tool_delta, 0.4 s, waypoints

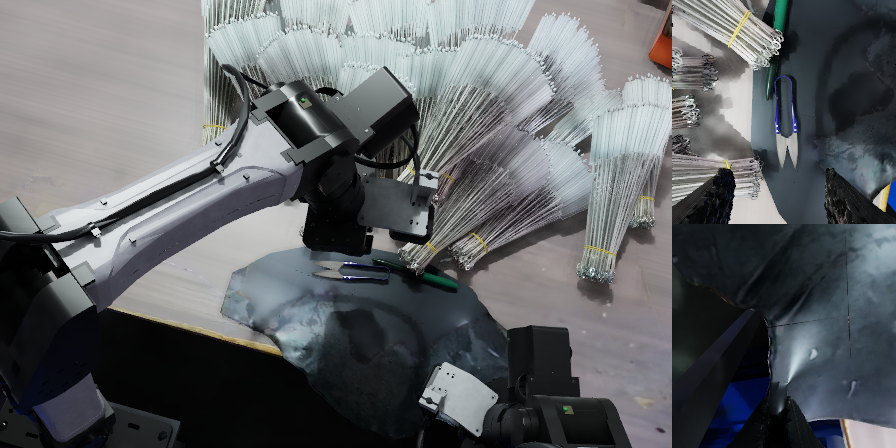R 229 838 50, -12 99 5, 52 2 86, 9. L 76 715 261, 31 95 -4, -15 1 -99, 46. Camera 864, 7 93 35, 100 -7 0

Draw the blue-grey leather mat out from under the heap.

R502503499499501500491 L514503503496502506499
